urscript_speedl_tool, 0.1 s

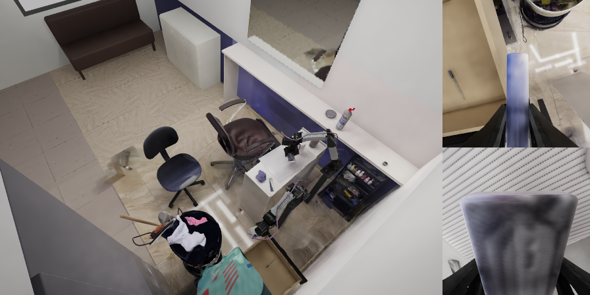R 594 1748 1136, -1 100 -4, 99 2 12, 66. L 277 1800 487, -20 97 -15, -33 8 94, 21. Camera 2139, 0 82 57, 100 0 0

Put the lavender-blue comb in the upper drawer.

speedl(in_tool([0.000, 0.002, 0.201, -0.05, 0.04, 0.01]), a=5) # right
rq_move(184) # right
speedl(in_tool([0.000, -0.278, 0.114, 0.06, 0.23, -0.43]), a=5) # left
rq_move(255) # left
